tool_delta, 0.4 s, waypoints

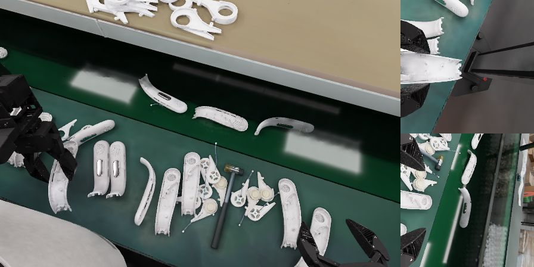R 268 544 38, -3 58 81, 100 0 4, 92. L -367 613 141, 5 87 -49, -99 0 -11, 48. Camera 759, 0 91 40, 100 0 0

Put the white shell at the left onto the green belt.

L493495499501499498488
